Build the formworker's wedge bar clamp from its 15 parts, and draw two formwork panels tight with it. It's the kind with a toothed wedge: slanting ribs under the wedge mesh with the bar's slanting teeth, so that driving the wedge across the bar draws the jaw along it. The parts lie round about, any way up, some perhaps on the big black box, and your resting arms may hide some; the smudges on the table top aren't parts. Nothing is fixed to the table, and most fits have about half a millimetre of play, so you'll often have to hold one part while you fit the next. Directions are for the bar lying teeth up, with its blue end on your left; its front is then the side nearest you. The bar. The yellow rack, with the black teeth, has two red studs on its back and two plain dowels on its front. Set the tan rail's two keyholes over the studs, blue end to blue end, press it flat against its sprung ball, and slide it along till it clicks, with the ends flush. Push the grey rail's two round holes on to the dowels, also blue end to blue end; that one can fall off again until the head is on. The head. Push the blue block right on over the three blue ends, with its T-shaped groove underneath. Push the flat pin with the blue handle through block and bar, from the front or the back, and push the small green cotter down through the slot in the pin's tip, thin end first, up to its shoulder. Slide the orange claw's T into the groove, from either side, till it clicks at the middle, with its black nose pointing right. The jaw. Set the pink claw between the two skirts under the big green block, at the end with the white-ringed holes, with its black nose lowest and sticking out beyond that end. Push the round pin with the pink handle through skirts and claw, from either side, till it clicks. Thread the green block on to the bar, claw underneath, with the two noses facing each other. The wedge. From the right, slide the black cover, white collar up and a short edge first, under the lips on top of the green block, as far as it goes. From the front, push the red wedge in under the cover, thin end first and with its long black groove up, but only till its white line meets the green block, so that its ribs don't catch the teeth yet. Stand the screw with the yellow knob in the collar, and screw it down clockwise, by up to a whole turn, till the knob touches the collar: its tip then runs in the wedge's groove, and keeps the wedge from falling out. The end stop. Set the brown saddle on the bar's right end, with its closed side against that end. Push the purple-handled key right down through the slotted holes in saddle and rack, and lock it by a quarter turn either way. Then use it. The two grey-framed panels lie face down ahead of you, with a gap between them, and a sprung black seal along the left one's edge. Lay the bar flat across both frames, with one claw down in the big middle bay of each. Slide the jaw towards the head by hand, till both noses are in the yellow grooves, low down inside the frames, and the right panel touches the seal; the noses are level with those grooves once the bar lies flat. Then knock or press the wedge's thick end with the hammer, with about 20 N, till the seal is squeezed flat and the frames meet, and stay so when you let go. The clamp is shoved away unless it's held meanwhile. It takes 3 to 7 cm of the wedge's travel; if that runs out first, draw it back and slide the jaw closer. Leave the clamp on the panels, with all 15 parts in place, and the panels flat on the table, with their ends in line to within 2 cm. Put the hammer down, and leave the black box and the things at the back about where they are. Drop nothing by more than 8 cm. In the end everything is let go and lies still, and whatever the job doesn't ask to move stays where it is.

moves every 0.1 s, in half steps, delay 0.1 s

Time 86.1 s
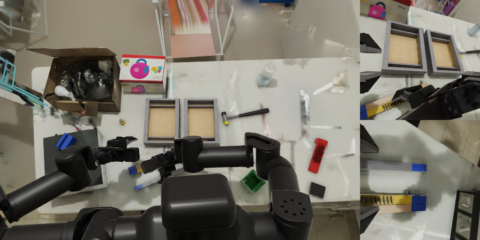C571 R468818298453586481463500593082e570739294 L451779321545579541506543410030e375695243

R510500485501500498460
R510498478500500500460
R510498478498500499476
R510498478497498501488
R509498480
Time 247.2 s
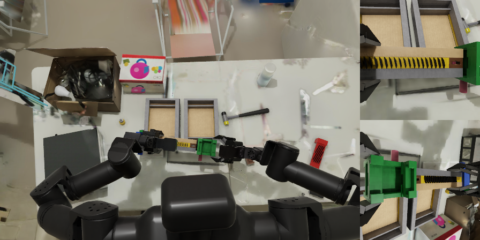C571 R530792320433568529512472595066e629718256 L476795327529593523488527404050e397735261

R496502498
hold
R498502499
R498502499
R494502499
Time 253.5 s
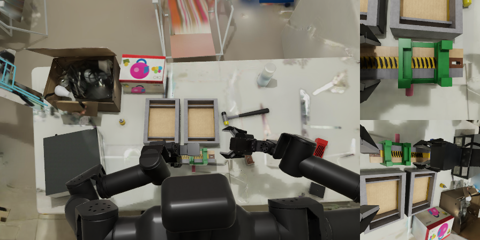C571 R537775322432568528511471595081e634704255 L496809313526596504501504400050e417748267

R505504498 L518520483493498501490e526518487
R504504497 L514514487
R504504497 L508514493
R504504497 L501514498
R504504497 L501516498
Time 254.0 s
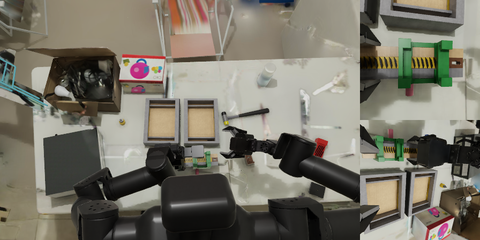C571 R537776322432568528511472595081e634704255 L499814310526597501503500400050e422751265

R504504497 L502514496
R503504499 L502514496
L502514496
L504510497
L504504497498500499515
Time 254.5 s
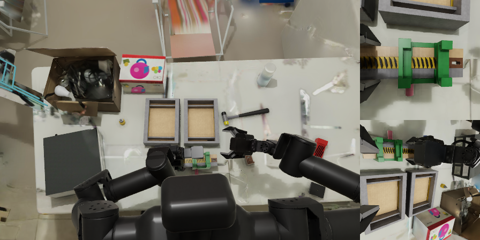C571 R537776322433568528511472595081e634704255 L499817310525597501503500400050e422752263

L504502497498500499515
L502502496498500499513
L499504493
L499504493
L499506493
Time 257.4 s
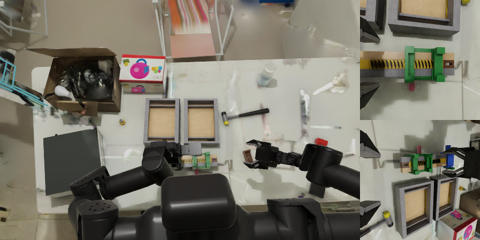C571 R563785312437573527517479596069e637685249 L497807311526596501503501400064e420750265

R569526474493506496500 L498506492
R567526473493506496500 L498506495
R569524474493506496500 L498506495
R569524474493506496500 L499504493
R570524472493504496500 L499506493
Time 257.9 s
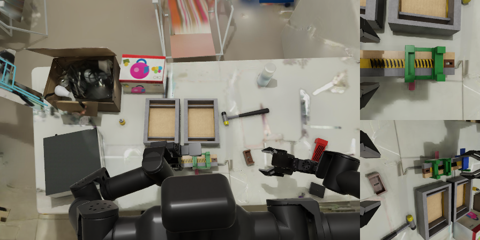C571 R580791305440576526521484596069e637680248 L497807311526596501503500400064e420751264

R568524471493504496500 L499506493e506508485
R570526472494506494500 L499506493e506510485
R567524473496506495500 L500508491
R567524473495506497500 L498506495
R569524474493506496500 L498504495
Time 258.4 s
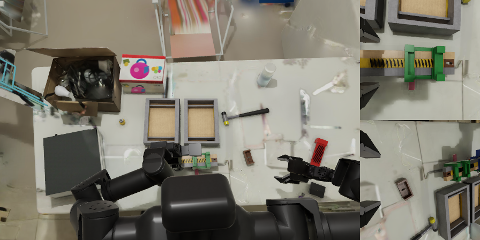C571 R597797299443579524524488596069e637680248 L497807311526596501503500400064e421752263

R567526473493506496500 L498504495
R564524474495504497500 L498506495
R565524472495504497500 L498506495e505508487
R567524473495506497500 L498504495e506508485
R565524472493506496500 L499506490
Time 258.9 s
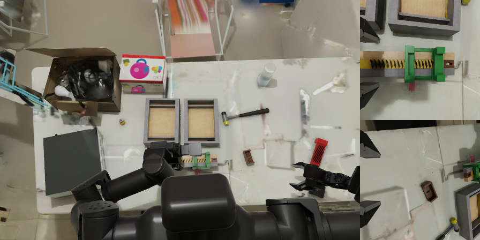C571 R614803292446581523528492596069e637684247 L497807311526596501503501400064e421752262

R565524472493506496500 L499506493
R564524474495506497500 L498506495
R564526474495506497500 L498506495
R566524475495504497500 L498506495
R561522476496504495500 L499506493
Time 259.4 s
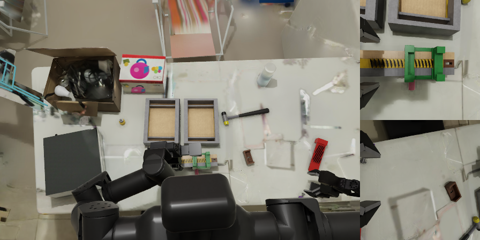C571 R630809285449584520532496595069e637691246 L497807311526596501503501400064e422753261

R541514484497504496500 L499506493
R530512487496502498500 L498504495e505506487
R532512488496502498500 L498504495e506508485
R531510489 L501504494
R524508490498502499500 L500504496
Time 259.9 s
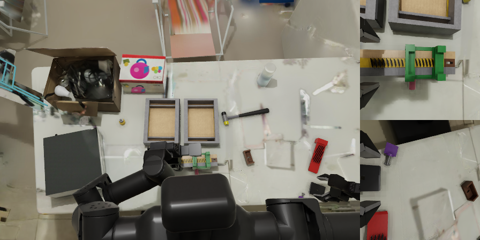C571 R640813281452586519534499594069e636699245 L497807310526596501503500400064e422753260

R518508492 L500504496
R515506494 L497504496
R514504496498502499500 L499504497
R512504495 L499504497
R512504495 L500504496
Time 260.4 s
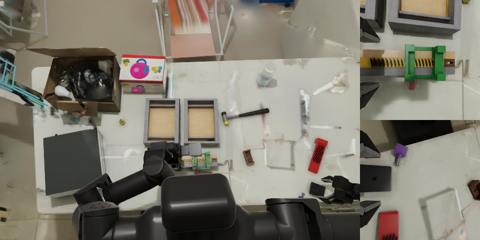C571 R644815280452586518535500594069e635703245 L497807310526596501503500400064e423753260

R512504495 L500502496
R509502496 L500502496
R504502500 L500502496e504506489
L498504495e504506489
L498506495
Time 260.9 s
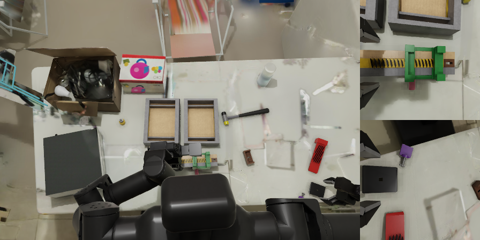C571 R647816278453586518535500593069e635706244 L497807311526597501503500400064e423754259

R498498504 L499504497
R498498504 L499504497
L500502496
R501498503 L500502496
R501498503 L500502496
L500502496
L500502496
hold
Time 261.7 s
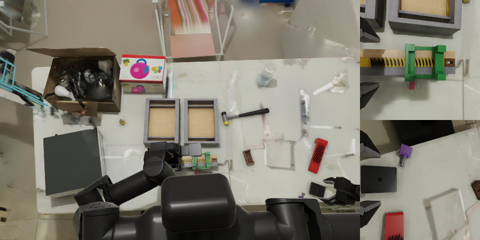C571 R646816278453586518536500593069e634707244 L497807310526597501503500400064e423754258

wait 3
R490522506
R479544509500502500500
R472548510
R477540508
R490522506500500500460
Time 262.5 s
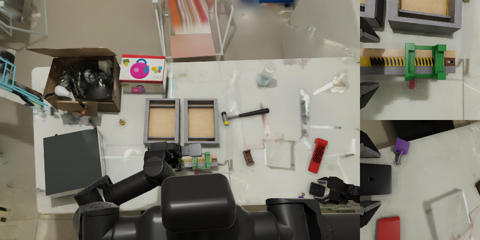C571 R643822280453586518536500593069e633711244 L497807310526597500503500400064e423754258

R496508503500500500460
R502500501498500499460
R500502500500500500460
R501500498500500500460
R499502497500500500460
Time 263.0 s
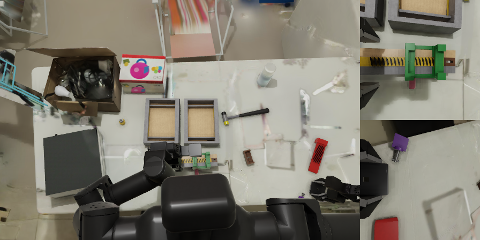C571 R642824281453586519536500593052e633712245 L497807310526597500503500400064e423754258

R499458497
R500412496
R507434492
R497484489
R491506491
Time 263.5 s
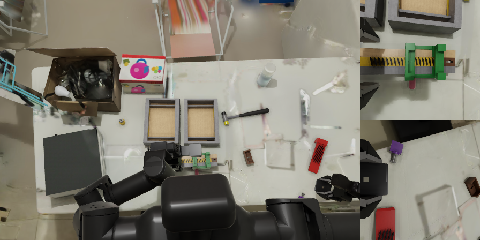C571 R643813282453586519536499593052e636699245 L497807310526597500503500400064e423754258

R498504495
R499504493
R499504493
R499504493
R498504495
R498504495
R498504495
R498502495
R498502495
R500502496
R502502496
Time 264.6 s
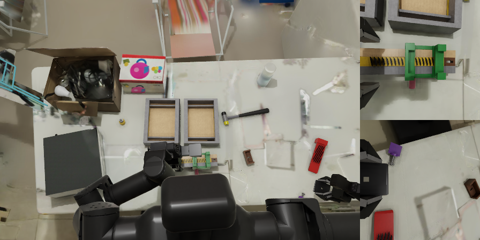C571 R642813281453586519536499593052e636699245 L497807310526597500503500400064e423754258

R502502496
R499502497
R497502496
R497502496
hold
R500502496
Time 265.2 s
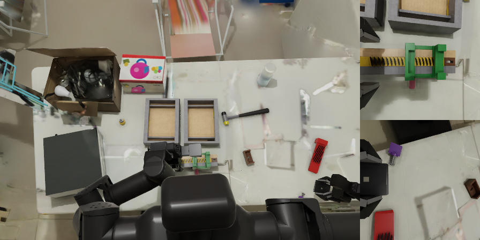C571 R642813281453586519536499593052e636699245 L497807310526597500503500400064e423754258

R502502496
hold
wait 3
R470496509494506506490 L492484511508498493483
R443490521489512512490 L485468524515498485483
R430484528488512514490 L478460529518498483488
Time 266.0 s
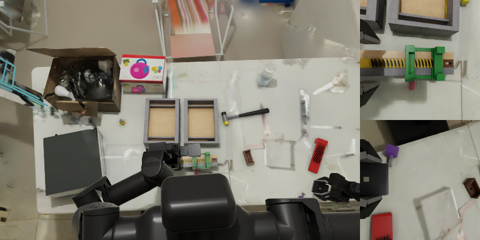C571 R638813281451586517539504592052e637697245 L496805311530595504503503400054e422754256

R459488521495506509490 L485474519510498490500
R457488520494506511490 L486476517509498491500
R444488524489510512490 L485466524515498485500
R430484532490512515490 L478458529518496483500
R458488523495506509490 L483474518510498490500
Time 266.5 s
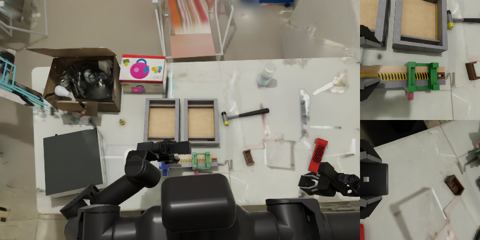C571 R624811286444581514547517587052e637693246 L492797317541590516506515401047e415752249

R459490521495506509490 L483476518509498491500
R445488525490510510490 L482466524517498486500
R431484531491512513490 L477458531519496485500
R459488521495506509490 L484476516509498491500
R460488519495506509490 L485474519510498490500
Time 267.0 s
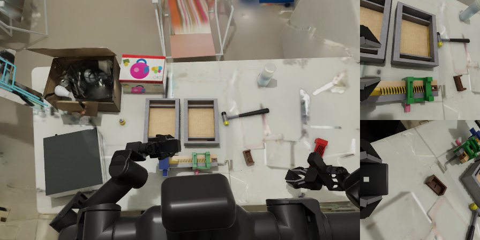C571 R611809291437577513552528581052e637691247 L489789322550582527510526404047e410750242

R444488527492512511490 L482464524517498486500
R428484532490512515490 L475460530519496485500
R456490522494506511490 L483476518509498491500
R456490522495506509490 L497496519506498494500
R444490524490512510490 L511506526508498493500
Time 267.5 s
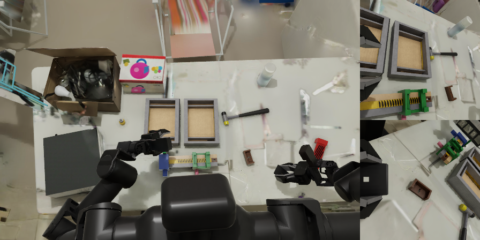C571 R599806296431572513555540573052e637692248 L486782328558573536514535407047e408749237

R428484532490512515490 L513510530508498493500
R457488520495506509490 L508506518
R456488522495506509490 L502502505
R443488526491510513490
R428484532490512515490
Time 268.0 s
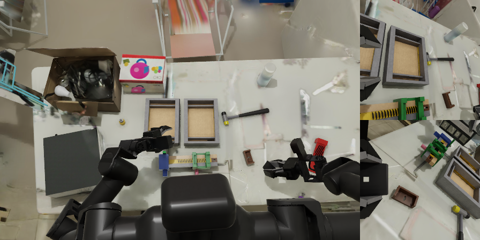C571 R588804300427567513557550565052e637694249 L487784332560569540516538409047e410750237

R459490521495508509490
R457488520495506509490
R444488524490510510490
R428484532490512515490
R458490523495506509490
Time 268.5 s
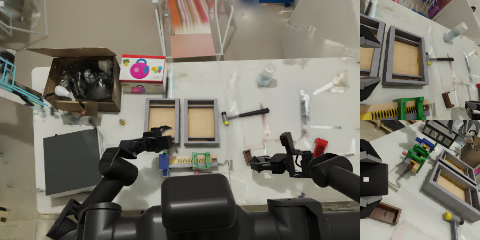C571 R573802306421560515557561555052e636699250 L488784332560569540516538409047e410750237

R457490520495506509490
R444488527492512511490
R429484530490512515490
R458488518495506509490
R457488520495506509490e491530500
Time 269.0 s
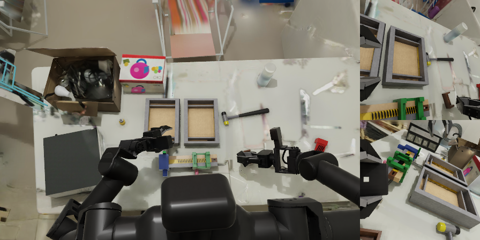C571 R558799312417552518555572543052e634707252 L487784332560569540516538409047e410750237

R444488527491510513490e486540501
R431486526489512517490
R462494516493508508490
R460490519495508509490
R443488526490512510490
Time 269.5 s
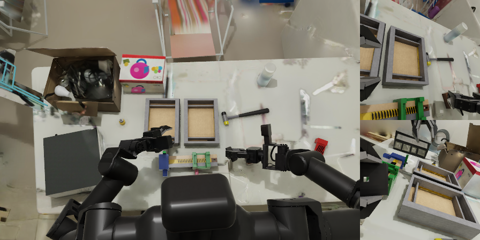C571 R547797316414546521551579534052e631714253 L487784332560569540516538409047e410750237

R430484528488512514490
R460486519495506509490
R460490519495506509490
R444490527492510511490
R430484528490512515490
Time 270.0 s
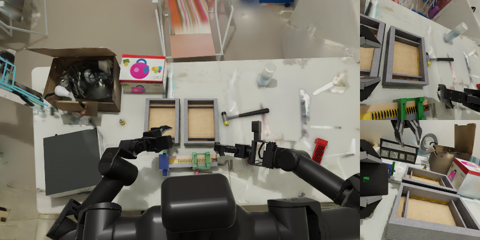C571 R535795321412540525546586522052e627722255 L487784332560569540516538409047e410750237

R461490517493508508490
R460490519495508509490e476534498
R444488527491510513490e466544500
R429484525487512516490
R461492517493508508490
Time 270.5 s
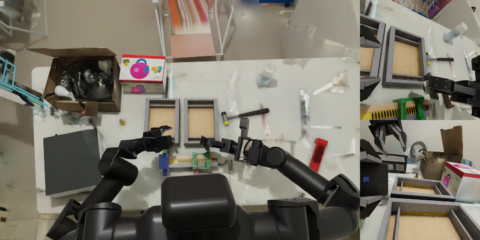C571 R518792327411532531537593509052e619733256 L487784332560569540516538409047e410750237

R460488519495508509490
R447488526492512511490
R435484524490510515490
R459492516493506510490
R468494517494506506490
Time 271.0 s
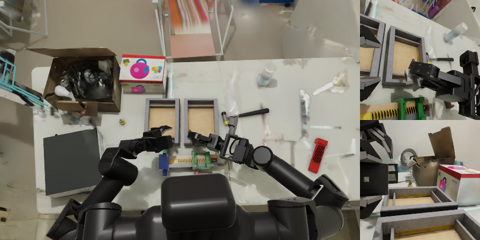C571 R506790332411527536528596499052e611740257 L487784332560569540516538409047e410750237

R468494517494506506490
R466490513496506507490
R475494512497506505490
R480496507497504505490
R484498505
